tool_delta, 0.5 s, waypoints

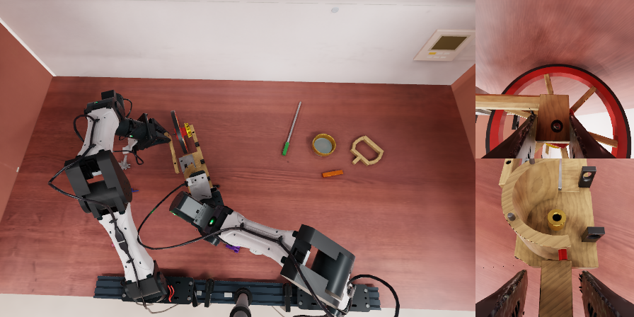R -114 848 229, -21 76 62, 94 0 33, 44. L -248 850 425, 64 75 15, -31 8 95, 25. Camera 934, -1 93 38, 100 1 0

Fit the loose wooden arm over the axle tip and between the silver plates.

R501501501501500500456 L500500499499501501475
